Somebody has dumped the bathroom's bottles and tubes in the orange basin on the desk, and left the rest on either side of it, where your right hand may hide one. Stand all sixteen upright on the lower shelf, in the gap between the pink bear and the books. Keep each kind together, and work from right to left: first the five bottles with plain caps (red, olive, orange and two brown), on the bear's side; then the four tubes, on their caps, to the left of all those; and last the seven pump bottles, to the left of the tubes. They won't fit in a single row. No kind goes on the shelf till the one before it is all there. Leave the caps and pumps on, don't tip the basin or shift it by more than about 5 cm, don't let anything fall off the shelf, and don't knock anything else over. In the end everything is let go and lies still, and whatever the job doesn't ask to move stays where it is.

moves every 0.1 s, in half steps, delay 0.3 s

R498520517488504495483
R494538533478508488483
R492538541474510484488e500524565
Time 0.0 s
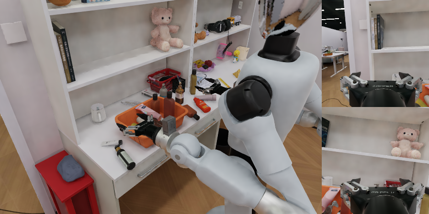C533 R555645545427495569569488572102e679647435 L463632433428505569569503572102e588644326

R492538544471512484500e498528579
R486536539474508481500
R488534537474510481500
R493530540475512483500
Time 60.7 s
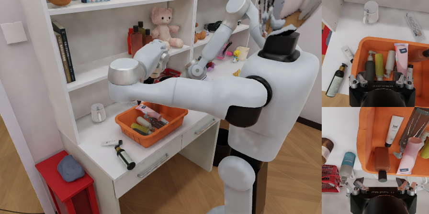C533 R505670550443569543439499421086e596544534 L476656502476594523559496581075e470577399

R495508493
R494506495e503512508
R495508493499500499500e503514508
R497512494
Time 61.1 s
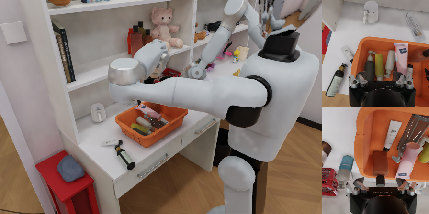C533 R505674548443571542440499420086e595546535 L476656502476594523559496581075e470577399

R496508496499500499500
R497504497
R496498499
R496498502
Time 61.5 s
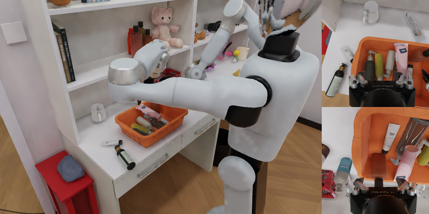C533 R505676546444572541440499420086e595548536 L476656502476594523559496581075e470577399

R496498502
hold
hold
hold
hold
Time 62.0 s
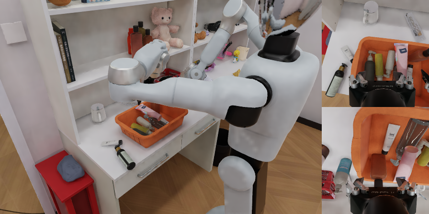C533 R504676546444572541441499420086e593549536 L476656502476594523559496581075e470577399

R479518514500506503500
R462538527500512503500
R464536527501510501500
R466536528
R465542533500504500500e485552511
R470542530e489552512
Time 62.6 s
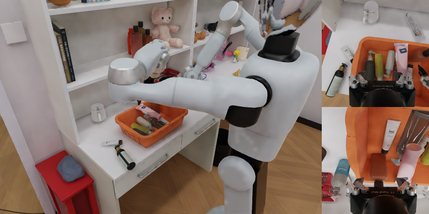C533 R499681549445571544436498423086e589554536 L476656502476594523559496581075e470577399

R474534528
R480526522
R481522518
R484520515
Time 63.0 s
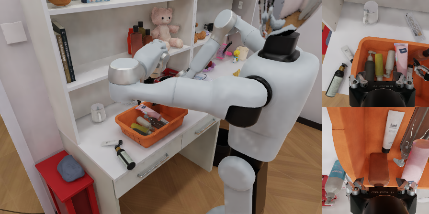C533 R493689555446572544435498424086e585563537 L476656502476594523559496581075e470577399

R487518515
R492510509500500500460e503518506
R496502504501500501460e507512507
R502500504500500500462
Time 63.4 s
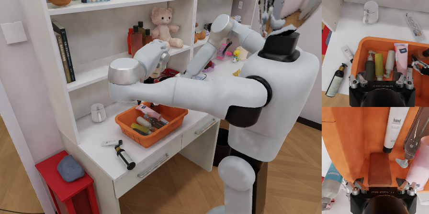C533 R490694557446572544435498424086e584567537 L476656502476594523559496581075e470577399

R501500501500500500478
R501500501500500500477
R503500503500500500477
R504488501
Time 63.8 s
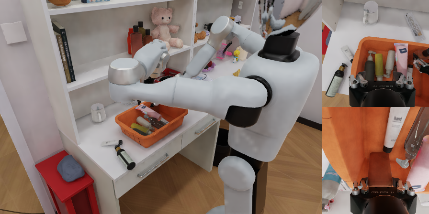C533 R489694558446571544436498424062e584569538 L476656502476594523559496581075e470577399

R503478500
R500452500
R500434500
R499414499
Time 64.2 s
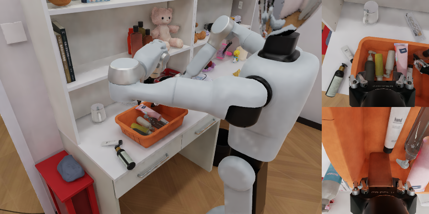C533 R490693557446572544436499424062e585566538 L476656502476594523559496581075e470577399

R501404496
R496434499e533468506
R494470500e517494505
hold
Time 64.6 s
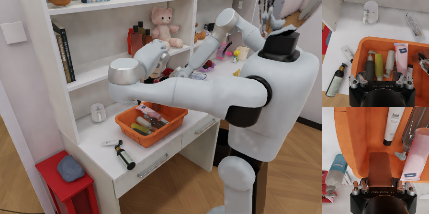C533 R491679557447572544435499424062e589560538 L476656502476594523559496581075e470577399

hold
R497496500
R496496502
R497496500
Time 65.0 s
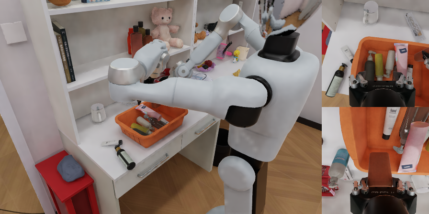C533 R491676557446572544436499424062e593556539 L476656502476594523559496581075e470577399

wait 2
R505466515
R510434528500502500490
R515406543
R520400543500502503490
R522396547500504503490
R523400548e574468502
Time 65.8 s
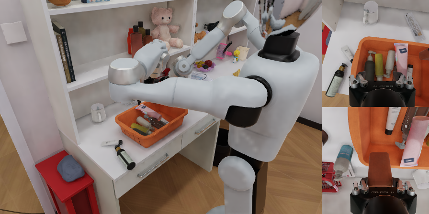C533 R493665561447572544435499424062e599550539 L476656502476594523559496581075e470577399

R523398548501502501490e575476501
R526398551501504501490
R524396551
R522396556500504503490
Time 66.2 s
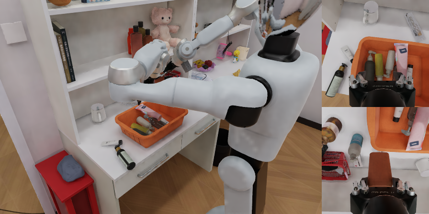C533 R498646570448572545434499425062e613542538 L476656502476594523559496581075e470577399

R523398558500506503490
R523400561e549494496
R518400563503504503490e542500498
R516400569502506504490
